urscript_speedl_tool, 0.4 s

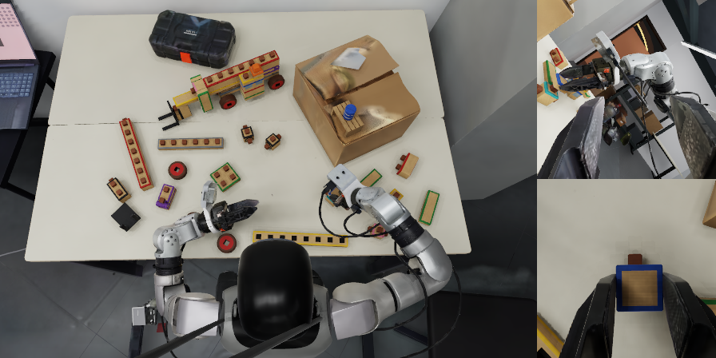R 169 970 288, -36 85 37, 72 0 70, 31. L -46 864 224, 93 -25 26, -7 -83 -55, 46. Camera 1034, -1 95 32, 100 1 0

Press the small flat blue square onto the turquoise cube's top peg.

speedl(in_tool([-0.004, -0.004, 0.008, 0.00, 0.00, 0.00]), a=5) # right
rq_move(255) # right
speedl(in_tool([0.000, 0.000, 0.000, 0.00, 0.00, 0.00]), a=5) # left
rq_move(108) # left
